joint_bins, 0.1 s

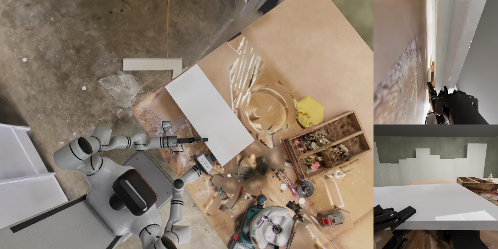R joints 8 128 -134 -65 103 -45 -74, 463 -137 18, 94 -5 -34, -5 -100 0, 24. L joints -13 -129 136 41 -22 49 -90, 402 -44 84, 78 -62 5, -1 6 100, 17. Camera 293 -31 1509, 6 7 -100, 75 -66 0

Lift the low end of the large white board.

125 128 126 126 127 127 128 79 128 128 128 128 128 128 128 0
